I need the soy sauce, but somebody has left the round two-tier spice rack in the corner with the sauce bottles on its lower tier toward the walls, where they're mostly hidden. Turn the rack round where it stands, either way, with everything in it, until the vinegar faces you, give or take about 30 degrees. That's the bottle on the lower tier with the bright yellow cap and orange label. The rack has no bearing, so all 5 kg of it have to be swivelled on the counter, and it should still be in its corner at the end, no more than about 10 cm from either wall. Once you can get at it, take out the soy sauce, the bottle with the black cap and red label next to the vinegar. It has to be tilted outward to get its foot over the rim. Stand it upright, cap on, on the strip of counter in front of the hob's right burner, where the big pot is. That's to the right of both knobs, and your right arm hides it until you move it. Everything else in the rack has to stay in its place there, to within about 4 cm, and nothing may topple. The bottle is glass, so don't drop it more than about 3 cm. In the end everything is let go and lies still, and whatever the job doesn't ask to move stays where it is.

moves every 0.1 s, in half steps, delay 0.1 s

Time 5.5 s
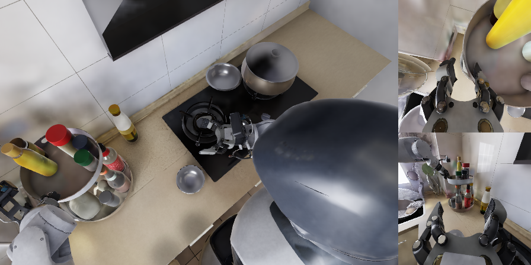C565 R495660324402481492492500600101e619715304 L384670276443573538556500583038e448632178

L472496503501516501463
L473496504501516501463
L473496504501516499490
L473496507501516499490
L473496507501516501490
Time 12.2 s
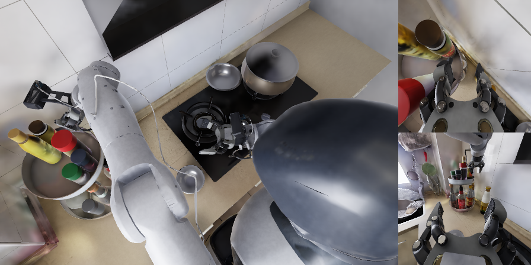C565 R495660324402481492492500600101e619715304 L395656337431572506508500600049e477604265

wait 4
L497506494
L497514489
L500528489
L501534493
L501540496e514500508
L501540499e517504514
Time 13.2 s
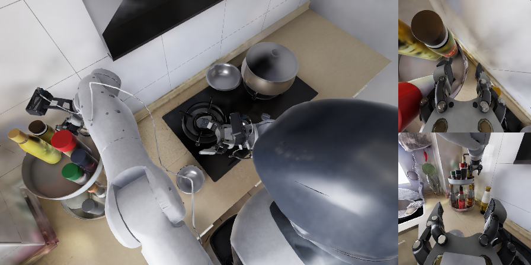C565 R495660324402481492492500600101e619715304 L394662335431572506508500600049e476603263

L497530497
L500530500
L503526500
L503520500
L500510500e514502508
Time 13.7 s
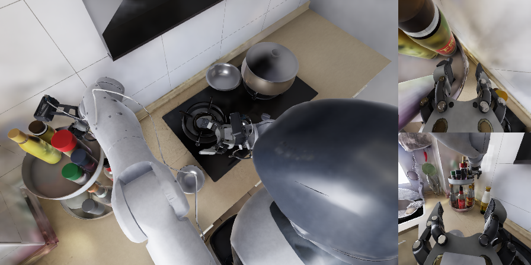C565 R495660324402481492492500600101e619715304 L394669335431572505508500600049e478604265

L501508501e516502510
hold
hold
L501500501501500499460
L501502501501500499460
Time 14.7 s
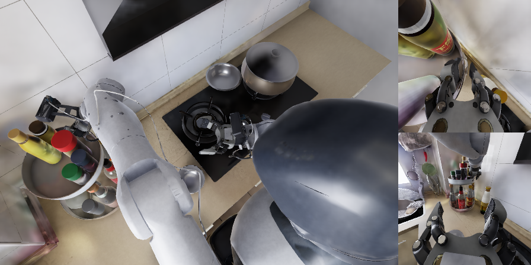C565 R495660324402481492492500600101e619715304 L394670335431572507509499600019e479604266

L497500494
L497500494
L497500494
L497500494
L497500494
L497500494
L497500494
L504498493499504499490
L510496493499510499490
L517496489500516500490
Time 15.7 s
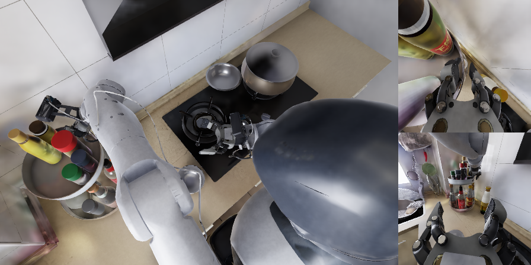C565 R495660324402481492492500600101e619715304 L395670335432572509512499599018e480602265

L521494487500520500490
L524494484499522499484
L521494484500522500485
L520494483500522500485
L520494483499522501490
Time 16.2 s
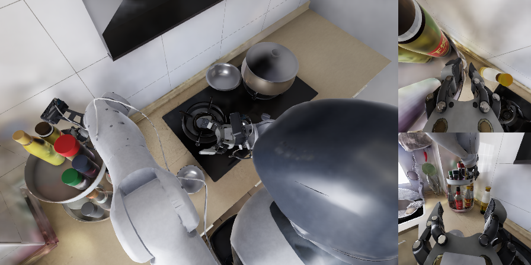C565 R495660324402481492492500600101e619715304 L401670333435573523532499595016e482593258

L520494483500524503490
L521496484501524501490
L514496486500518500490
L508496489500514500490
L504496493500508500490
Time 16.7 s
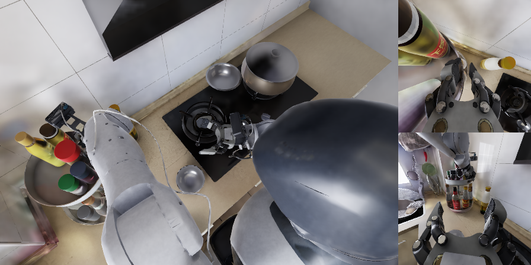C565 R495660324402481492492500600101e619715304 L406669330440573535549499587017e483586251

L500496497
L499496499
L499496499
L499496499
L497496500
L497496500
L497496500
L501494496501506501490
L508494492501512501490
L516494487500520503490
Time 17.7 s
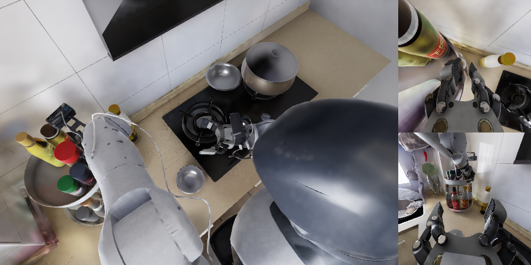C565 R495660324402481492492500600101e619715304 L407669329442573538554499584018e483585248

L517494486500524503490
L517494483500524500490
L517494480500526500490
L517494480501526501490
L516494479501524501490
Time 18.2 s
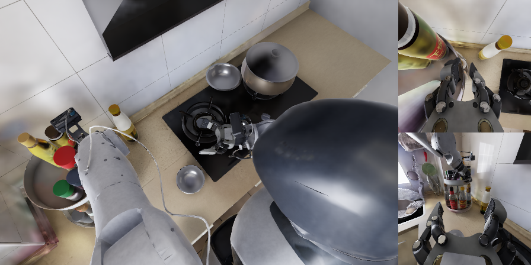C565 R495660324402481492492500600101e619715304 L412669325452572549571499570020e483581241

L516496479500524500490
L513496479500524500490e483492458
L511496477501526501490e482494456
L513496476503526500490
L513496473500524500490
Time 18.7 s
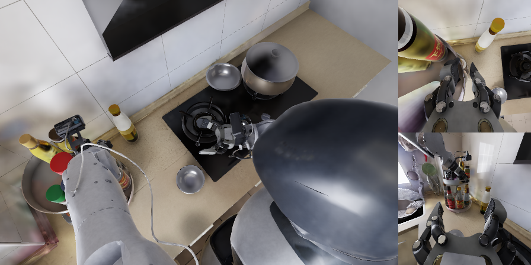C565 R495660324402481492492500600101e619715304 L416669320464572559585499552021e480579232

L511496475500524500490
L507496479501520501490
L504496484501514501490
L501496493500508500490
L499496499
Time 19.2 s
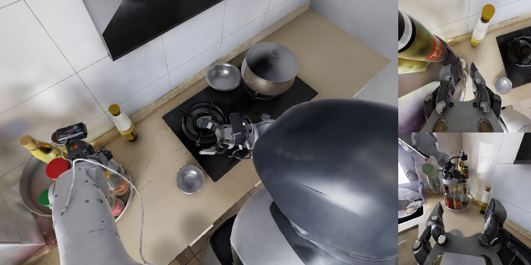C565 R495660324402481492492500600101e619715304 L419669315475572565593499537022e478578226

L499496501
L499496501
L499496501
L499496501
L499496501
L499496501
L501496496501506501490
L504496490501514501490
L507496482501520501490
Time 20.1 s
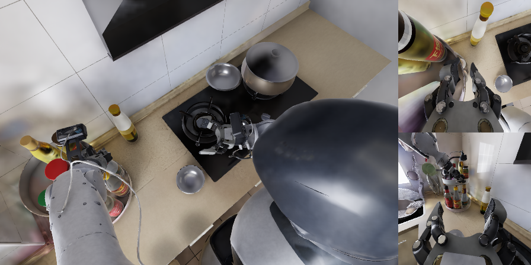C565 R495660324402481492492500600101e619715304 L419669314478572565594499533022e478578225

L508496477503524500490
L506496475501526499490
L504496473500526500490
L503496475501526501490
L501496473501526501490e470516462
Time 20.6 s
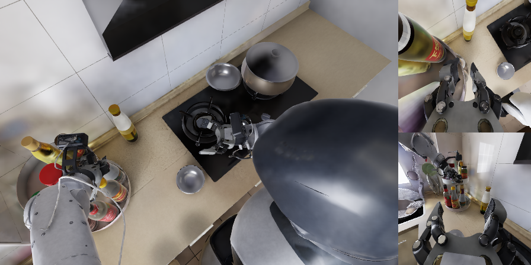C565 R495660324402481492492500600101e619715304 L421669307494572569600499510023e473580218

L499498473503526500490e466520458
L500496475503526500490
L497496475501524499490
L496498473500524500490
L493498473501526501490e459538453
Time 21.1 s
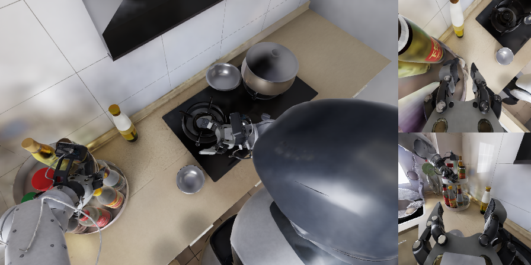C565 R495660324402481492492500600101e619715304 L422669300511572568599499485024e466585210

L494498475503526500490e456546451
L494498483503520500490
L494498489503514500490
L497498494500508500490
hold
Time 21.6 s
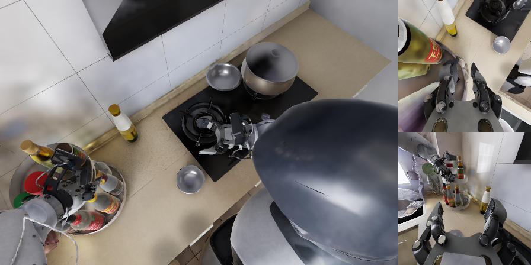C565 R495660324402481492492500600101e619715304 L421669294523572566595499467025e459592202

Le497504494
Le497504494
L499498504
hold
hold
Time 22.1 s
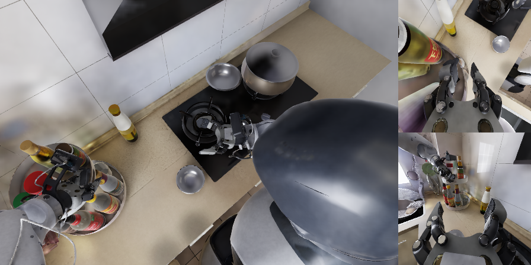C565 R495660324402481492492500600101e619715304 L420669294524572565594499467025e458593201

hold
L499498499501502501490
L500498494501504501490
L500498489503508500490
L501498484500512500490
L501498487500510500490
L501498490501508499490e448632414
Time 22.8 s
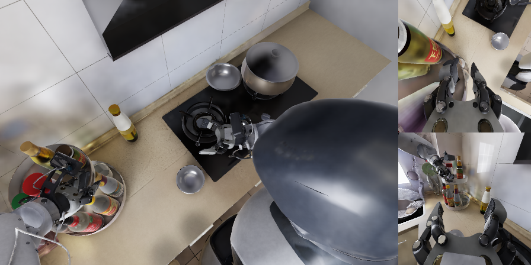C565 R495660324402481492492500600101e619715304 L420669291526572564592501462025e455598197

L501498496501506496490e462602442
L501498499504504496490e483550475
Le501502496
Le504484504
Le506484506
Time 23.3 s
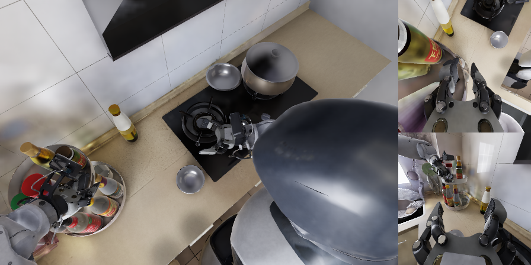C565 R495660324402481492492500600101e619715304 L420669290528572564591501459025e449615186

Le506484506
L503498500500496500514
L506496500500490500514
L506484500501486499512
L507474499501484499500
L511446494501478499500
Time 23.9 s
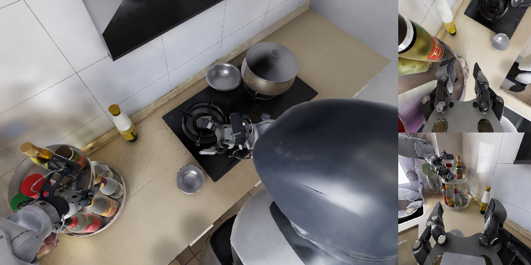C565 R495660324402481492492500600101e619715304 L420667290522572566594501467037e450617183

L517424489501472499500
L514442455511468500500e508646421
L525474455514478500500e497708438
L542480441527472496500e516794487
L534486415537464500500
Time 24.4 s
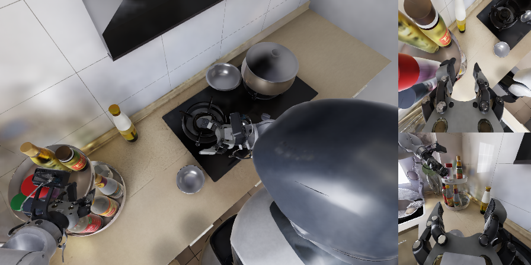C565 R495660324402481492492500600101e619715304 L422658281504569572600501493038e455642171

L515504383542454500500e624748497
L490538380544458501500e660684487
L472562390540466506500
L459578405537472503500
L453580417538476504500e637570524
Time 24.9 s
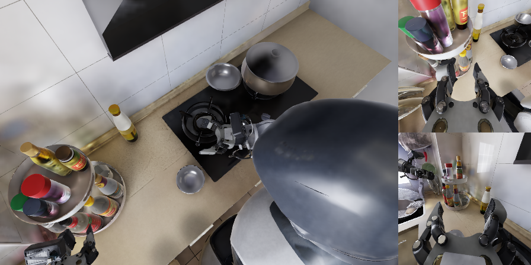C565 R495660324402481492492500600101e619715304 L419665255476540589597503525038e483693173

L449580441534480503500e600548532
L450582456527482501500
L460560492520490503500
L466544514516494501500
L477522520510496501500e500510523
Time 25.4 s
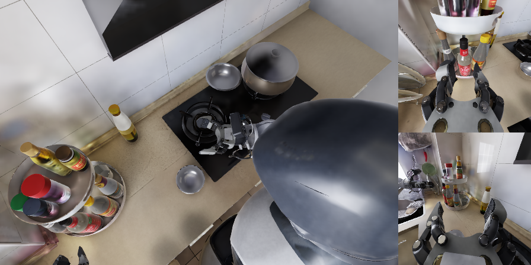C565 R495660324402481492492500600101e619715304 L407683244461517591592500539038e502706183

L486512514506498500500e501500499
L496508507
L500502503
L503496503
L503496503
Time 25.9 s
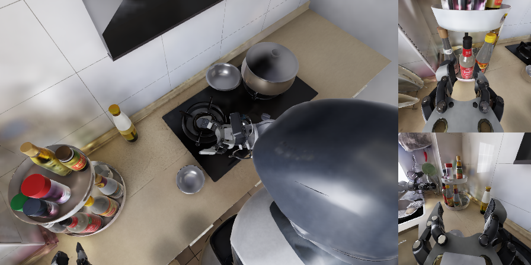C565 R495660324402481492492500600101e619715304 L404686246460514591591499540038e502707186

L503496503
L501496504
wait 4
L497500508500500500530
L496500516500498500530
L490502533500498500519
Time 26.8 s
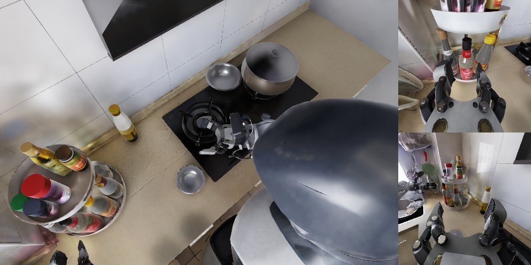C565 R495660324402481492492500600101e619715304 L404686248460514591591499541056e502708187

L486502545e489498497
L482502552e483494489
L485512550497500500500
L482510550
L479506550e475496503
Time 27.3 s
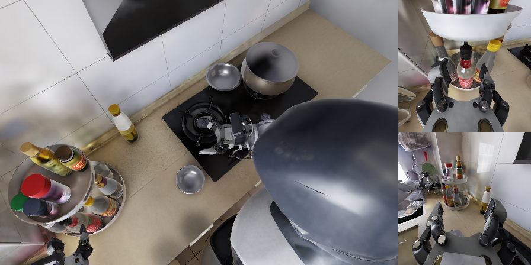C565 R495660324402481492492500600101e619715304 L400687259459514590591500542067e498708189

L482506541e476490487
L487510533
L490510521
L492504514
L494502506e491490480
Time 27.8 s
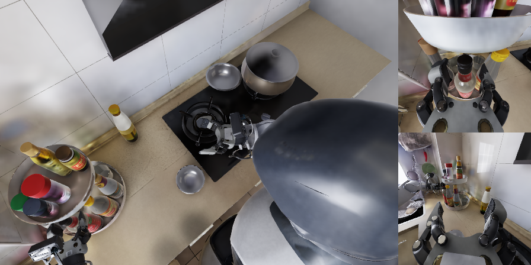C565 R495660324402481492492500600101e619715304 L396688268459513590591499542067e494707190

L497500503e494490477
L500506500
L500504500
hold
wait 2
L499502499499500499460
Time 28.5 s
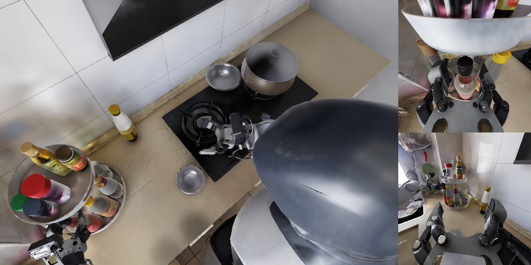C565 R495660324402481492492500600101e619715304 L396688268459513590591499542067e493706188

L499502499500500500460
L500500500500500500460
L500500500500500500460
L500500500500500500460
L500500500500500500460
